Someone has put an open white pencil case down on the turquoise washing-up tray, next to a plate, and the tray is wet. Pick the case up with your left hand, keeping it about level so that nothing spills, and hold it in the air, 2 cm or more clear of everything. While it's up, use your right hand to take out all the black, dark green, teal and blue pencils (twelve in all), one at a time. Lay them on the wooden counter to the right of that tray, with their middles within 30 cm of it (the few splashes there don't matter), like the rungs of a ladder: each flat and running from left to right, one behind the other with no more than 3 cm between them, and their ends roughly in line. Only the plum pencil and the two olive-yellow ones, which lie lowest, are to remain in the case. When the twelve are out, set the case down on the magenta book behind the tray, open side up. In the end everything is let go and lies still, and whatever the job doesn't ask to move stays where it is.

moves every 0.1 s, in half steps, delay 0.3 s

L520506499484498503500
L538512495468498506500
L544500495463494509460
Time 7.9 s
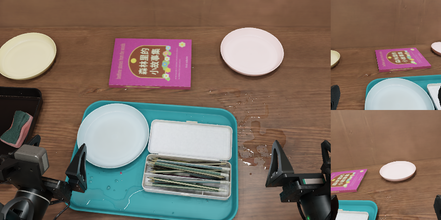C559 R557633310494505600598517505093 L447634315524507597597498476093

L528472500471482508460
L522474504470478506460
L520484504468476506463
L525486506468476502476
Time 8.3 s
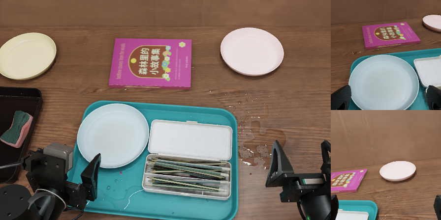C559 R557633310494505600598517505093 L456642312530531590595498469063

L531486508470478500493
L537486509470478498500
L541490507468482496500
L545494509467484494500
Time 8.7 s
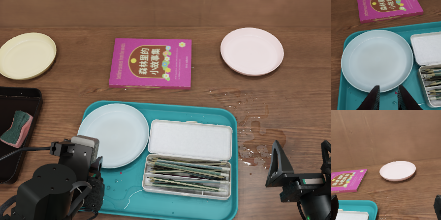C559 R557633310494505600598517505093 L462647310521556580596502474018

L549498506467486494500
L557504506466488495500
L558510504464490495500
L558516502461490493500
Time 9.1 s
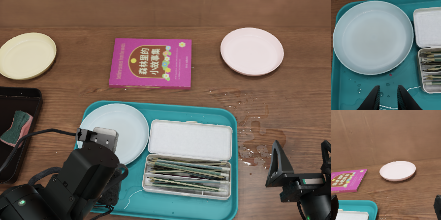C559 R557633310494505600598517505093 L466651309511574567598504480018

L556518502461492493500
L546506503473494490500
L540504505477496492500
L534504505479496494500
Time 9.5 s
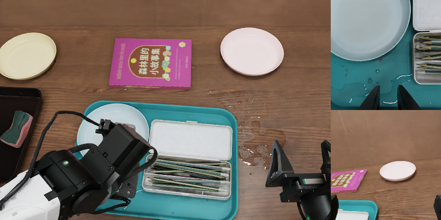C559 R557633310494505600598517505093 L471657308502588548599506484018

L533508510479494494500
L527504510483494493500
L523500510491494493500
L521498512497496492500
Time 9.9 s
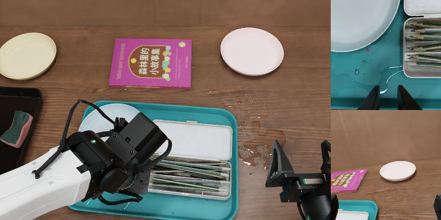C559 R557633310494505600598517505093 L476662307500595530599505484018

L519500515501496492500
L519502515503496492500
L517504513504496494500
L511504509502496496500
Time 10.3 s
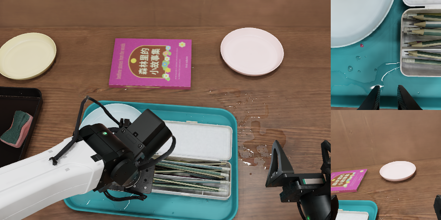C559 R557633310494505600598517505093 L477665306499597523599504485018

L508502505
L506500506
L506500506
L506498506
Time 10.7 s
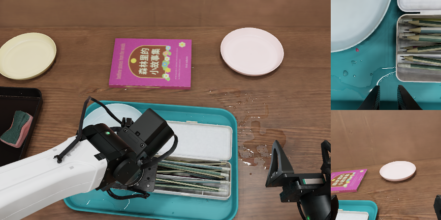C559 R557633310494505600598517505093 L479666307501597524599503486018

L506500506
L506500504
L504498502
L502498502
L502498502
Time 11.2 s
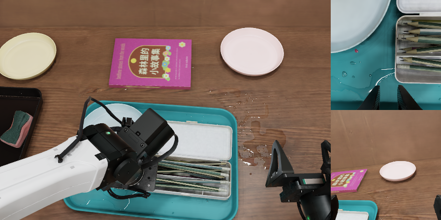C559 R557633310494505600598517505093 L479666308501597524599502486018

L502498502
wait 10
L504510506502502496500
L509520509504502496500
L502528504502502498500
L492538495498502502500
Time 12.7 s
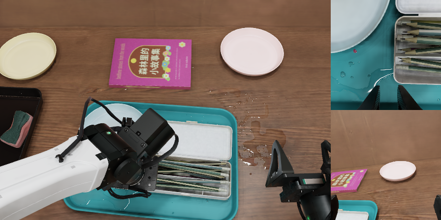C559 R557633310494505600598517505093 L480666308502597525599501487018

L491534493
L492532495498502504500
L489530493
L487532491496502504500
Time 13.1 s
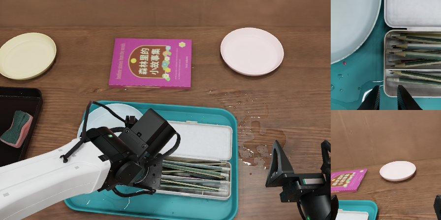C559 R557633310494505600598517505093 L483668311507595529599497487018

L485530489496502506500
L485524489494502506500
L485518489494502506500
L487516491496502504500
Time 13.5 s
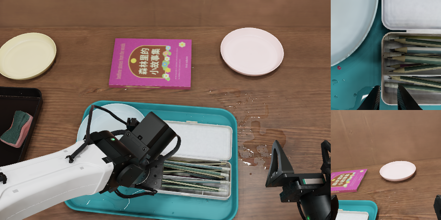C559 R557633310494505600598517505093 L483670311508595530599496487018

L487514491496502504500
L487514489496502504500
L489510491496502504500
L494508494
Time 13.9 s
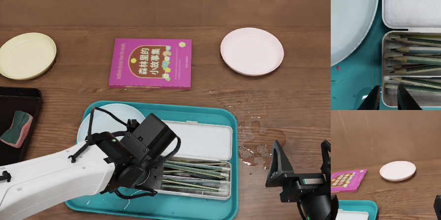C559 R557633310494505600598517505093 L483672311507595530599496487018

L496504496
L496502496
hold
hold
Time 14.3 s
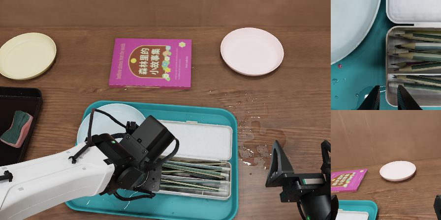C559 R557633310494505600598517505093 L482673310506596528599498486018

hold
L498508498498500502500
L498516498496500504500
L498516498
L500516500
L502514502498500502500
L502516504
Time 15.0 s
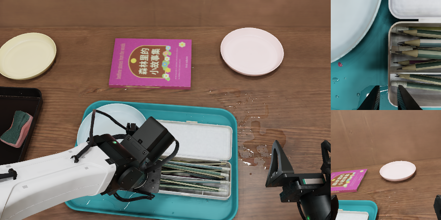C559 R557633310494505600598517505093 L481674310505596527599499486018

L504514506
L506512506500500500500
L504512504
L504510506
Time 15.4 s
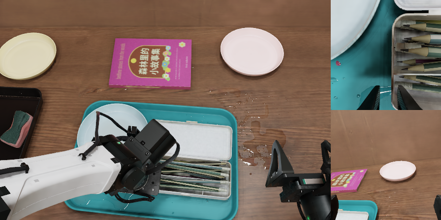C559 R557633310494505600598517505093 L481678309502597524599501486018

L506504506
L504502506
L504500504
L504502504
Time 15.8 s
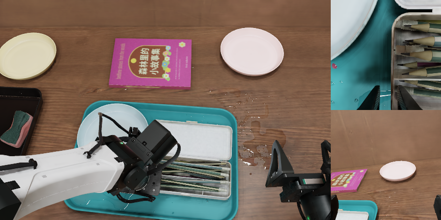C559 R557633310494505600598517505093 L481679309502597523599502486018

L504500504
L502500504
L502500502
hold
hold
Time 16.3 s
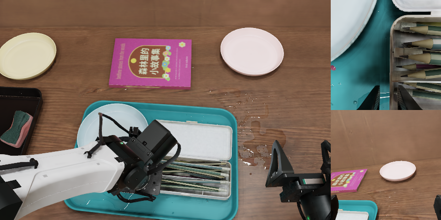C559 R557633310494505600598517505093 L481679310502597524599501486018

hold
L500500500500500500495
L500500500500500500495
L500500500500500500495
L500500500500500500495
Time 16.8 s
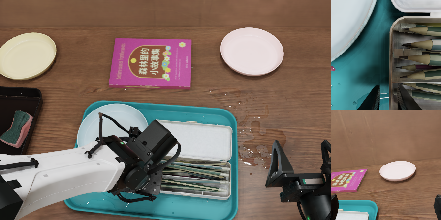C559 R557633310494505600598517505093 L481680310502597524599501486016

L500500500500500500495
L500500500500500500495
hold
hold
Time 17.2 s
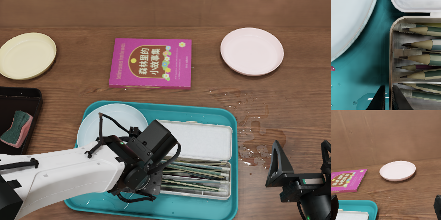C559 R557633310494505600598517505093 L481680310502597524599501486008

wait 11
L500496500
L500492500
L500484500
L502474502
L502462504
L504450506
L507442510
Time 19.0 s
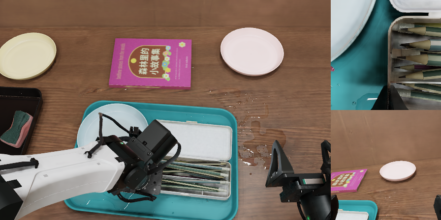C559 R557633310494505600598517505093 L481679310502597524599501486002

L511434515506500496500
L518430521510500493500
L522426526513500489500
L524426528515498487500
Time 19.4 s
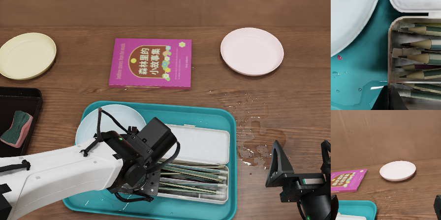C559 R557633310494505600598517505093 L479676307499598519599504485002

L524426528515498487500
L526434528515498487500
L526440526513498487500
L524448524513498487500
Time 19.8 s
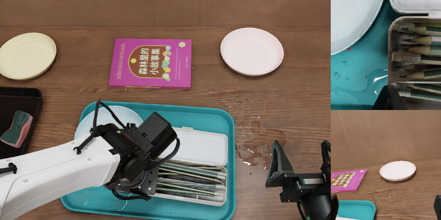C559 R557633310494505600598517505093 L478672306496598517599506485002

L524452524513498487500
L524456524513498485500
L524456524513498485500
L524456524513498487500
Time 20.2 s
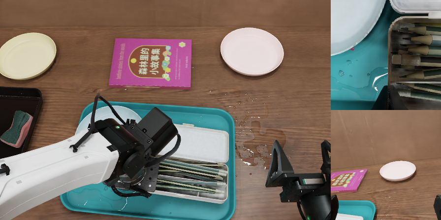C559 R557633310494505600598517505093 L478669307496598517599507485002

L524456524513498487500
L522462520511498487500
L511478511508498493500
L504494504
hold
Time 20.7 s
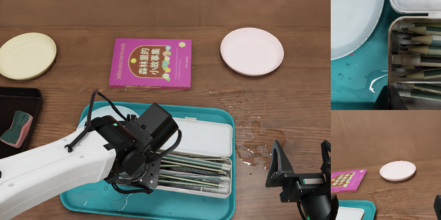C559 R557633310494505600598517505093 L480665309500598521599504485002

hold
hold
hold
hold
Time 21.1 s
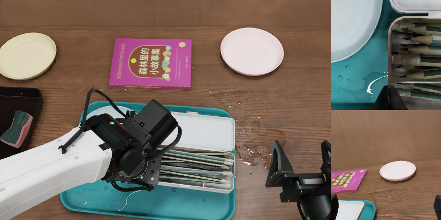C559 R557633310494505600598517505093 L481664310501597523599502486002

hold
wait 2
R503498512493488492460 L502500504
R506494524487476485460 L503500508
R498494532480462477460 L503502514
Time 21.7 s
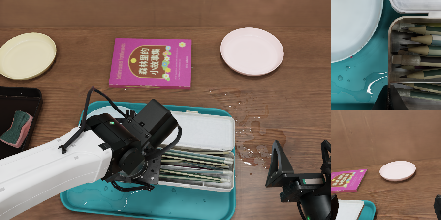C559 R557633310494505600598517505093 L481663310501597523599502486002

R476480532484450475472 L503506518
R462476533488442473484 L502510524
R460476531490442473500 L502512530496500502500
R460480529492446471500 L505514534
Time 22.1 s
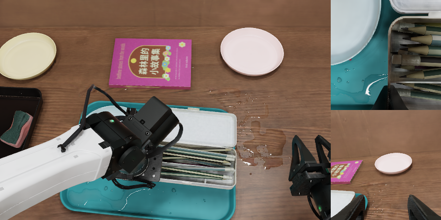C559 R562636315490517598599513508036 L482662311503597525599501486002

R458486523494448470500 L507514540494500502500
R457492519494450470500 L507514542494502502500
R457494517494452470500 L507514540494502502500
R455494513494452468500 L507514534494502502500
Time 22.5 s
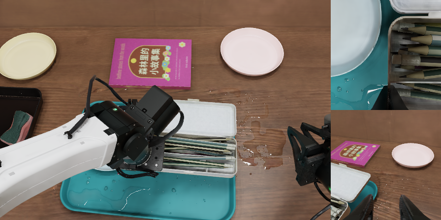C559 R557636320468531590595505532027 L483662317502597526599501489002

R455494513496452468500 L506516528492502503500
R459492513498452470500 L504516522492502503500
R459494513496452470500 L499518516492502503500
R459496511496452472500 L499518510492504503500
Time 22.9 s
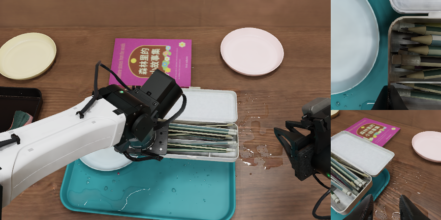C559 R553639321455545578587502549027 L485662324502596526600501490002

R461498511496454472500 L498518506490504503500
R465500513496456472500 L498518500490504503500
R465502513494456470500 L496518494490504503500
R467504512494456470500 L495520492492504503500
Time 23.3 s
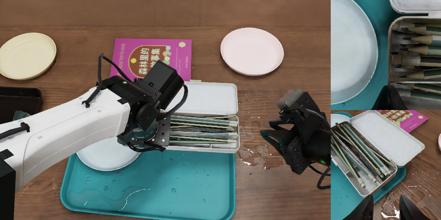C559 R545641322444559558571498571027 L486661329502596527600501491002

R467506512494458470500 L495520492492504503500
R469508512494458472500 L495520490492504503500
R469510512492458473500 L495516492492502503500
R469510514492458473500 L495512492494502502500
